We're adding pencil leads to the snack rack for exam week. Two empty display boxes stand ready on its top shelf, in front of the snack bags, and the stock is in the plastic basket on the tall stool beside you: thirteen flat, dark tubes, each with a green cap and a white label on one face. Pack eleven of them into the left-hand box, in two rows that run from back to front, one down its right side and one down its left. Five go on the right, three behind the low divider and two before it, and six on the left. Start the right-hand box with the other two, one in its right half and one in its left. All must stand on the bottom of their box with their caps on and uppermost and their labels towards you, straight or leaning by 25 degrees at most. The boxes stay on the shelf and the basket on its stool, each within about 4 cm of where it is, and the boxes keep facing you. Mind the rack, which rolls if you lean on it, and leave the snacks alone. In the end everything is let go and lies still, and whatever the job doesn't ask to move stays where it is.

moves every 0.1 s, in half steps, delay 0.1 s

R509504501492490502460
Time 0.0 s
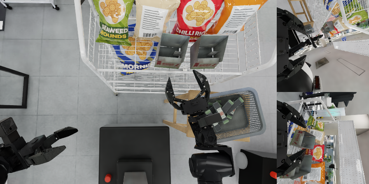C583 R543642289471508595596497529094e567614143 L459629229594483531496408461094e419610142

R519506501481478504460
R542504506464464500460e637490537
R550504508449452497466e673484577
R549498509444452479483
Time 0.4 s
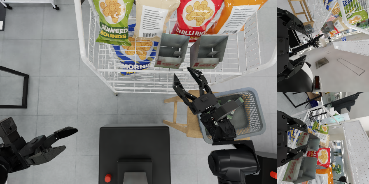C583 R548647287448533579585511552051e585612152 L459629229594483531496408461094e419610142

R544498510445458467492
R534500504449460453500
R535506502455460442500
R531514487460454441500
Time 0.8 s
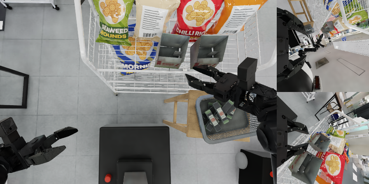C583 R555650286445570546573513567043e609604178 L459629229594483531496408461094e419610142

R540518481464454439500
R554524467467454439500
R561522457467452441500
R581522441469454450500
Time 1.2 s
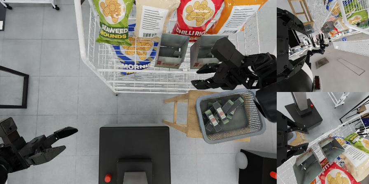C583 R564655279474596506549508587043e620582207 L459629229594483531496408461094e419610142

R593522430470458455500e516420537
R602528422479474474500
R593532413487488491500
R589540405494512501500
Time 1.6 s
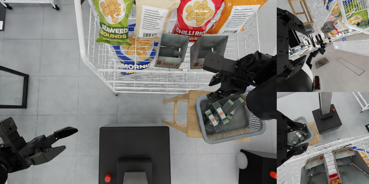C583 R583660264494599488532514594043e625569208 L459629229594483531496408461094e419610142

R572546404500530507500
R560544412504550501500
R550544423507564493500
R531538437507566486500
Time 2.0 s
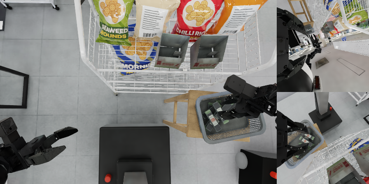C583 R594668249489599493555512582043e632564195 L459629229594483531496408461094e419610142

R530532445506570480500
R521522459504556483500
R520516467502544487500
R514508483500522493500
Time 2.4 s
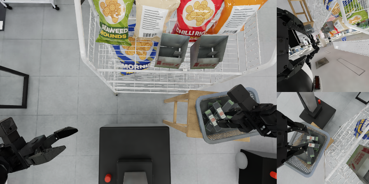C583 R598674239499600500584501554043e634563190 L459629229594483531496408461094e419610142

R505502496499506497500
hold
hold
hold
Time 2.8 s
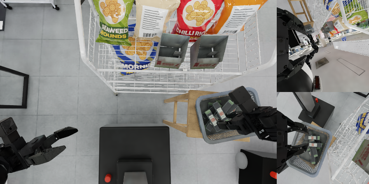C583 R599674238500600499586500551043e634564190 L459629229594483531496408461094e419610142

hold
R497510505500500500494
R494522508500500500494
R489542512
R487558513500502500500
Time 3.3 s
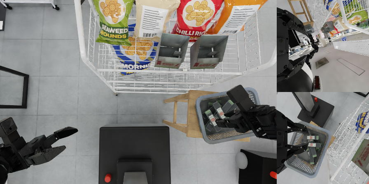C583 R598679241500600500586499551038e632568191 L459629229594483531496408461094e419610142

R482564512
R484562513
R489554509
R494546505500502500500
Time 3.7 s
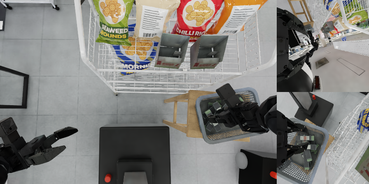C583 R595691244500600500586500551038e628577193 L459629229594483531496408461094e419610142

R499534502
R498528499
R499518497
R499512497
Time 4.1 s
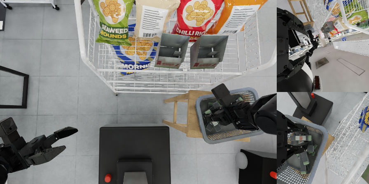C583 R595696244500600500587500550038e626581194 L459629229594483531496408461094e419610142

R501506498
R499502497
hold
hold
R499502497500500500482
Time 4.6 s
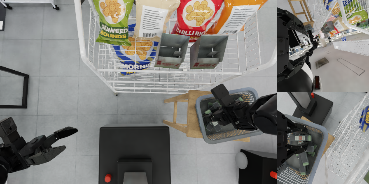C583 R595697244500600500587500550038e626581194 L459629229594483531496408461094e419610142

R499502497500500500482
R499500497500500500486
R499500497500500500491
R499500497499500502491
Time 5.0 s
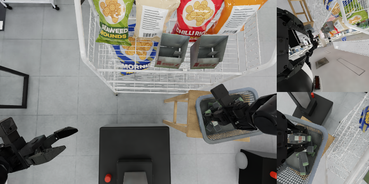C583 R595697244500600501587499550029e626581194 L459629229594483531496408461094e419610142

R501500498500500500492
R502486504
R499470504
R489438527509504501490
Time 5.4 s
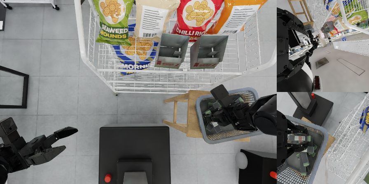C583 R594695243500600500587500550029e626580193 L459629229594483531496408461094e419610142

R481414545516508501490
R466408568525510505490
R454414582532512507490
R447422592535516509490
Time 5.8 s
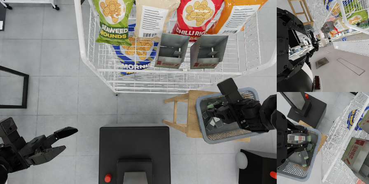C583 R589680253499599513590495544029e629575192 L459629229594483531496408461094e419610142

R444430597537518513490
R445432595542520516490
R445434591546524517490
R452432578550524519490
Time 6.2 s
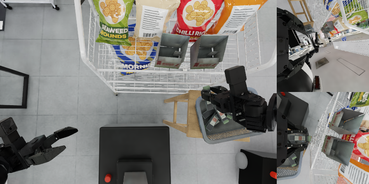C583 R578665273494591542596494528029e631573189 L459629229594483531496408461094e419610142

R455430566553524522490
R473424554559520521490e505504450
R480420544563516521490e497520444
R496424538566512516490
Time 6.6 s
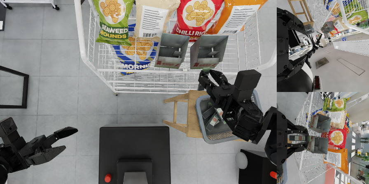C583 R572648289492564577599500511029e631574181 L459629229594483531496408461094e419610142

R505432535569510513490
R517452536566508506490
R521468536563508499490
R519484530544508496490
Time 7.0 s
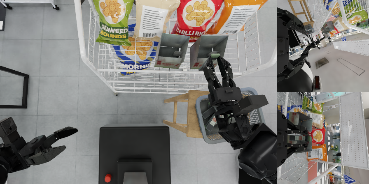C583 R573633298494517598600503506029e625587172 L459629229594483531496408461094e419610142

R511494522527506496490
R507490514514504497490
R501498506
R499496502
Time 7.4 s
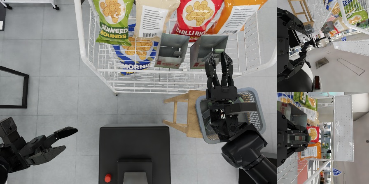C583 R575632301498501600600500502029e616598170 L459629229594483531496408461094e419610142

R499496502
R499496502
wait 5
R500502517
R501506534501498498490
R500530543502500497490
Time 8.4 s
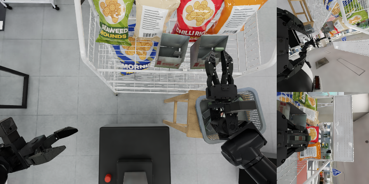C583 R575632303498500600600499502029e615599171 L459629229594483531496408461094e419610142

R502552543
R499570526
R503574514
R499564504
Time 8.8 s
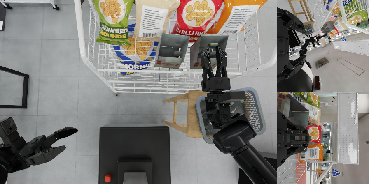C583 R575641310498499600600498502029e608606176 L459629229594483531496408461094e419610142

R501546503
R501522503
R500514500
R500506500
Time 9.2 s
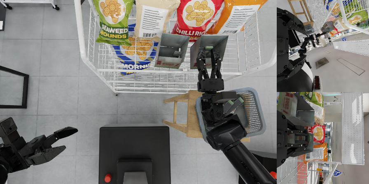C583 R575649311498499600600498502029e602610178 L459629229594483531496408461094e419610142

hold
hold
hold
R498500499500500500514
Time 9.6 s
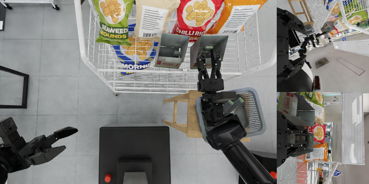C583 R575650311498499600600498502029e602610178 L459629229594483531496408461094e419610142

R498500499500500500507
R498500499500500500505
hold
hold
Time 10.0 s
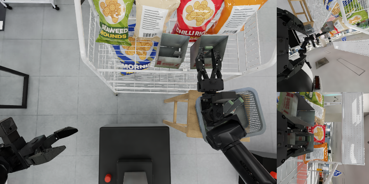C583 R575650311498499600600498502035e602610177 L459629229594483531496408461094e419610142

hold
R501502484
R501502467
R502504436499496494500
R504504416501492491500
R510508407504478476500
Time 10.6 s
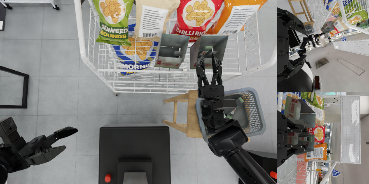C583 R575649302496498600600496503035e606607173 L459629229594483531496408461094e419610142

R513512410506464463500
R525514418507456447500
R527516421508450438500
R532514428509448436500e552442509
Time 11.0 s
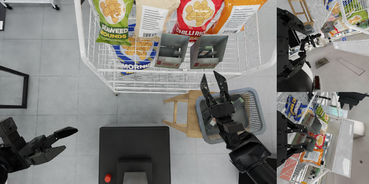C583 R575650284468497595590467529035e616598169 L459629229594483531496408461094e419610142

R536516433509448436500e545444516
R539520439509448434500
R540520445509446434500
R538518451511444435500
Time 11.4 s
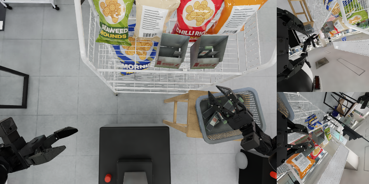C583 R580655269436515575548431554035e626586173 L459629229594483531496408461094e419610142

R538520455509444436500
R540522462511444437500
R539526464511442437500
R537528467512442440500
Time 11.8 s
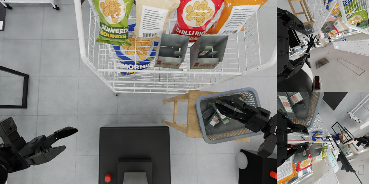C583 R588663256424549542479420556035e632573180 L459629229594483531496408461094e419610142

R538530473511440442500
R539534475511438442500
R538534480512438443500
R536536479511436445500
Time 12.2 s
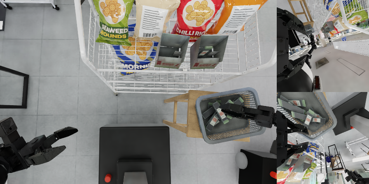C583 R596670249436575517433434534035e633567185 L459629229594483531496408461094e419610142

R537536477511436445500
R537532481514436447500
R535532478514434447500
R531528480518438449500
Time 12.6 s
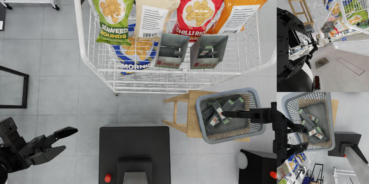C583 R607680244473596501405473484035e634564186 L459629229594483531496408461094e419610142

R522522481519442455500
R514514480513458470500
R502510482507474483500
R507504493504488491500
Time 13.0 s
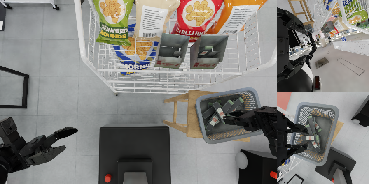C583 R610683242494600506410497456035e635562186 L459629229594483531496408461094e419610142

R501502496
hold
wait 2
R503502495503500502507
R505506493507500505507
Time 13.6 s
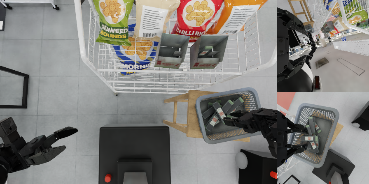C583 R611683242496599509412500452036e635559185 L459629229594483531496408461094e419610142

R509514480512500508506
R508520474518502510500
R514526461516502508500
R511530462515500510500
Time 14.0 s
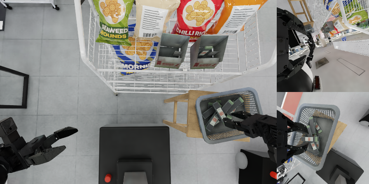C583 R612686240490597520412501453042e636551185 L459629229594483531496408461094e419610142

R512532472510500507500
R510534478505500503500
R503528492
R502524494
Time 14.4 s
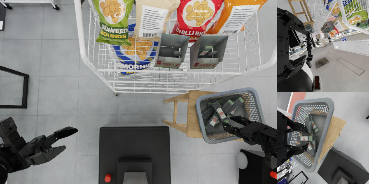C583 R613692236485595527412500453042e636551184 L459629229594483531496408461094e419610142

R500516500
R501510503
R501504506
R501500506
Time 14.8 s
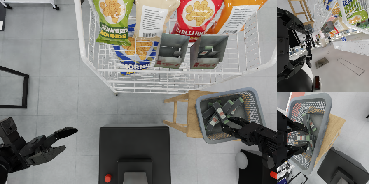C583 R613694235485595527412500453042e636554183 L459629229594483531496408461094e419610142

R499498504
R499498504
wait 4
R499500504
R497498508
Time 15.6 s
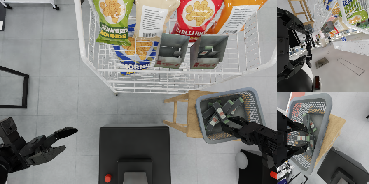C583 R613694235485595527412500453042e636554183 L459629229594483531496408461094e419610142

R498498506
hold
hold
hold
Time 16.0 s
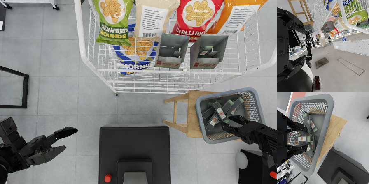C583 R613694237486595527412500453042e636554183 L459629229594483531496408461094e419610142

R498502499500500500477
R498502499500500500477
R498500499500500500482
R501500498500500500492
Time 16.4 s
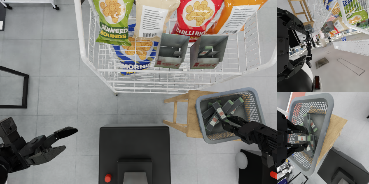C583 R613694237485595527412500453029e636554183 L459629229594483531496408461094e419610142

R501500498500500500492
R501500498500500500492
R500484500502502501490
R498468503
R484444516512506511490
R469426527523512520490
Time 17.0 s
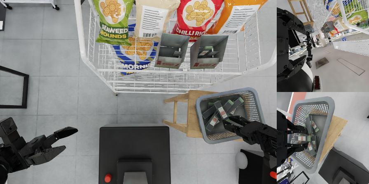C583 R611687240482593533411499455028e636549184 L459629229594483531496408461094e419610142

R458428537529520529490
R444436547532526539490
R430448556526530544490
R425456568519534547490
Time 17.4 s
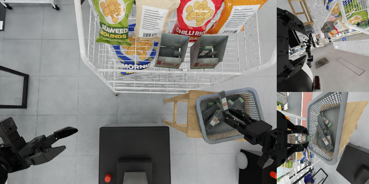C583 R602675249470580553406486468028e636543185 L459629229594483531496408461094e419610142

R418460577513538552490
R419466576508540556490
R424464576508542559490
R429460573507544561490
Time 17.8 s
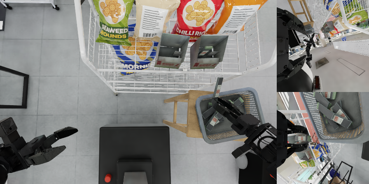C583 R585666265460559571415448495028e636555181 L459629229594483531496408461094e419610142

R437458564505546564490
R441456562503548567490
R452454557502546569490
R457448553500546570490
